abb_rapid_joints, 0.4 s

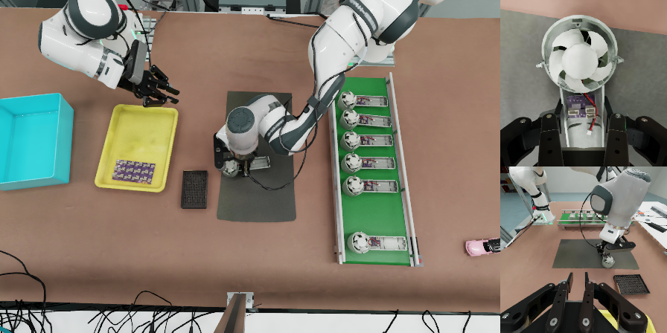R joints 21 -14 3 -150 70 135 -119, 387 -214 238, 1 75 -66, 100 -2 0, 29. L joints -32 55 -16 -71 17 123 32, 536 7 28, -1 2 -100, -100 -10 1, 43. Camera 885 23 1039, -32 0 -95, -2 100 1
T_ROB_R: MoveAbsJ [20.9,-13.5,2.8,-149.6,69.8,134.8,-118.8], vmax, fine, tool0;
T_ROB_R: g_MoveTo 29.0;
T_ROB_L: MoveAbsJ [-32.4,55.3,-15.9,-71.3,16.6,123.4,31.7], vmax, fine, tool0;
T_ROB_L: g_MoveTo 43.0;

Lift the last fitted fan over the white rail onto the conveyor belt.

T_ROB_R: g_MoveTo 29.2;
T_ROB_L: MoveAbsJ [-32.4,55.5,-15.9,-71.3,16.6,124.0,31.7], vmax, fine, tool0;
T_ROB_L: g_MoveTo 2.9;
